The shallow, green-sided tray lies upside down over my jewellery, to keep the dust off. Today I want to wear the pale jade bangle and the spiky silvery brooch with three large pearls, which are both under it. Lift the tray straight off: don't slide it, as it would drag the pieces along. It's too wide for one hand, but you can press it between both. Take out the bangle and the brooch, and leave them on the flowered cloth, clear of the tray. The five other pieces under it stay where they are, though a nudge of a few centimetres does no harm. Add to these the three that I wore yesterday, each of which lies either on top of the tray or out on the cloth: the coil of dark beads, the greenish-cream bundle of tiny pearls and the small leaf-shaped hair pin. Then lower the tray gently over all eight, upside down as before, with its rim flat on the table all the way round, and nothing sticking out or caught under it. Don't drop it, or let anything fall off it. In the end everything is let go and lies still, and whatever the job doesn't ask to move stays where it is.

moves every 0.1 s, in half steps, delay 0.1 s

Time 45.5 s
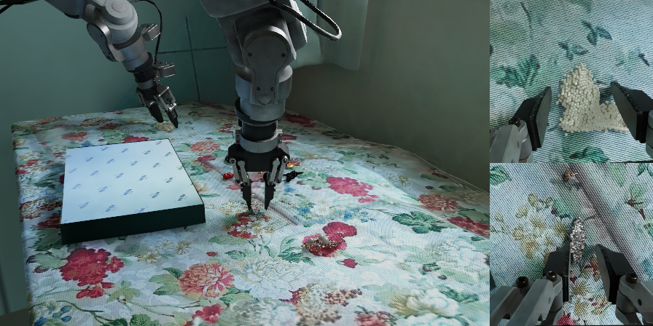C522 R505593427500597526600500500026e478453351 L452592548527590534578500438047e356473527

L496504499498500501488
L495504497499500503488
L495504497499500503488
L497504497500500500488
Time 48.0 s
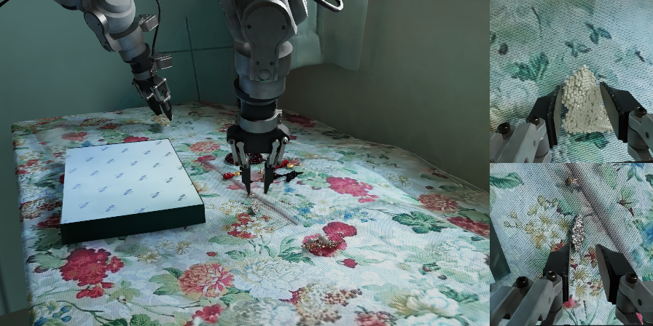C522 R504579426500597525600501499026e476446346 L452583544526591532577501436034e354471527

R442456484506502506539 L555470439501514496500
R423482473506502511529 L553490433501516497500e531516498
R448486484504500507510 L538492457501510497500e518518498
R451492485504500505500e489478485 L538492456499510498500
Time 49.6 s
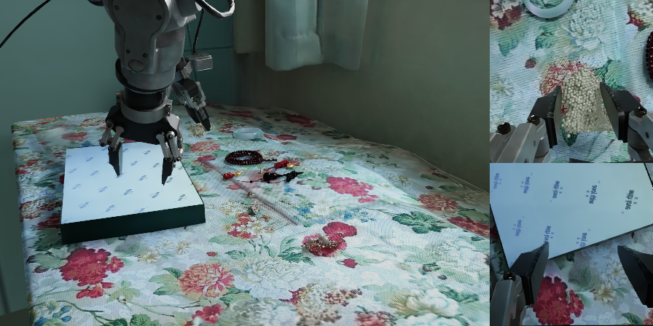C522 R459572409481590539598521498064e468438317 L480581503535591522552501414034e378476522

R452496483504500505500 L545490451501512497500e532520487
R440496478504500507500e486518452 L553490433499514496500
R459496486e490516463 L538490457499510496500
R475496494501500504500 L538490462501510497500
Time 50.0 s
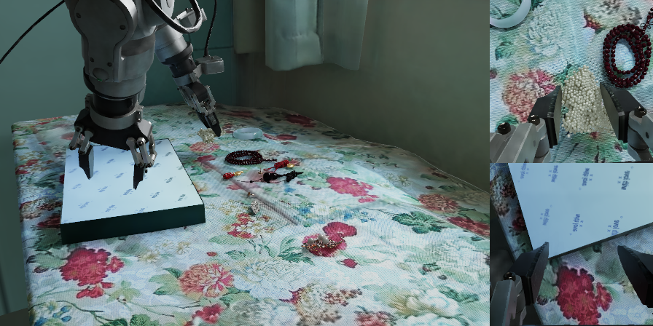C522 R450572406478588542597525498064e466440311 L486581493537591519545500411034e384478519

R484498495 L545492453501512497500
R483498493501500504500 L554490435501514497500
R488500496 L537490460501508497500
R496500499 L537490460501510497500e526514483
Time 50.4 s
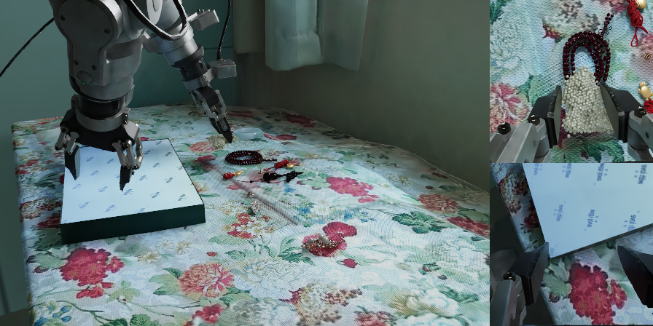C522 R448571405476588542596527498064e465441308 L493581483538591516538501407034e391479515

L543492452499512498500e531518479
L553490433499514496500
L539490459499508496500
L537490460499508498500
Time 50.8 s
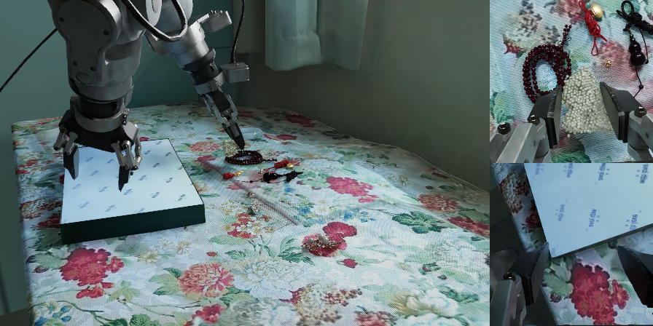C522 R448571405476588542596527499064e465441308 L500581473540591513529501404034e399482510

L545492453501512497500
L553490433499516496500
L537490460499508498500
L538490462501508497500
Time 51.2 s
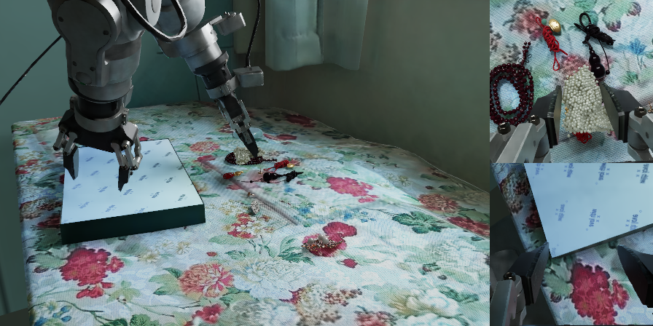C522 R448571405476588542596527499064e465441308 L506581464540591509522500402034e405482506

L544490449501512497500
L552490434499514498500
L537490460499508498500
L538490464501508496500
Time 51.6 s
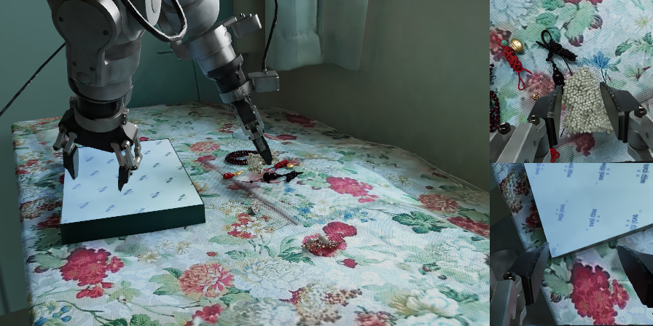C522 R448571405476588542596527499064e465441308 L513581453541591506514500401034e411483499

L543492454501512497500
L550492435499514498500e542490450
L537492460499508498500e530486464
L529508480501506497500
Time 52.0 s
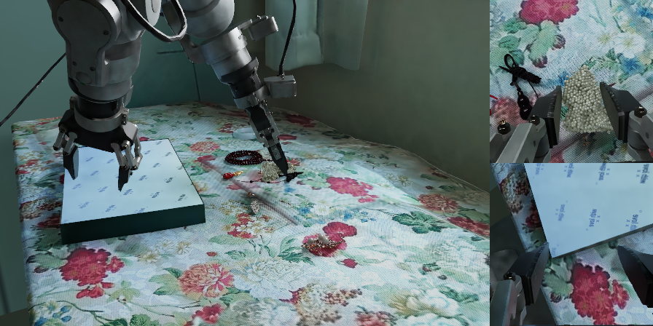C522 R448571405476588542596527499064e465441308 L520581443542591503506500400034e417483492

L526522483
L521528476501504497500
L517518482
L513512496
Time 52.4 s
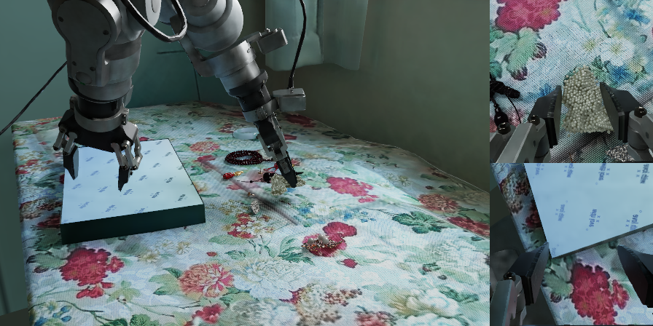C522 R448571405476588542596527499064e465441308 L522587440542591502503501400034e420485488

L510512499
L508512499e506498492
L508510497e506496492
L511506501
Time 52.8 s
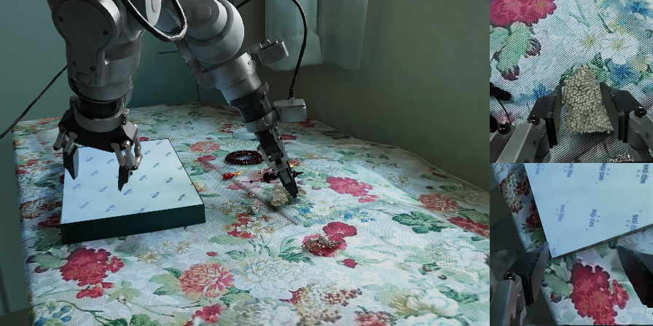C522 R448571405476588542596527499064e465441308 L522591440542591502504501400034e420486486

L511504501
L510506499
L508504497
L509498497499502498516
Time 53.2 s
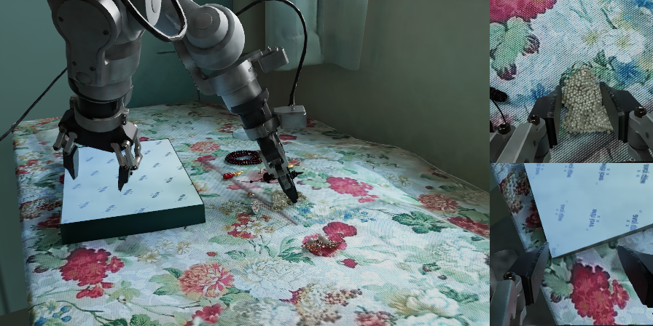C522 R448571405476588542596527499064e465441308 L522593440542591502504501400034e421487485

L506496498499502498516
L504496499500500500513
L503496497
L505496496
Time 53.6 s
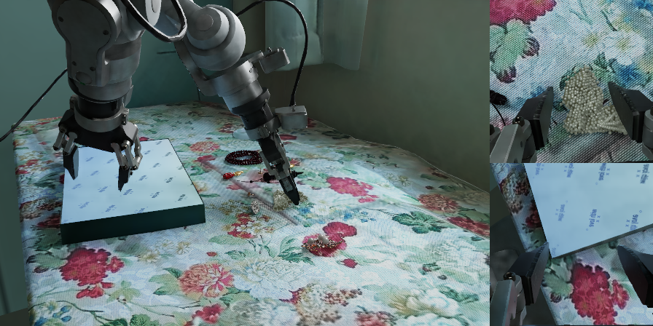C522 R448571405476588542596527499064e465441308 L523593440542591502503501400048e421487485

L503496497
L504496499
L504496499
L502496499
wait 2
L500480500
L500460500
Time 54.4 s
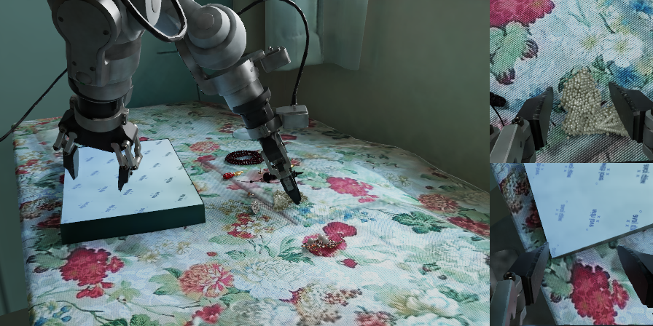C522 R448571405476588542596527499064e465441308 L523592440542591502503501400048e421485486

L499422503499502498500
L494398506
L457414523497512499518
L422444537494522502518
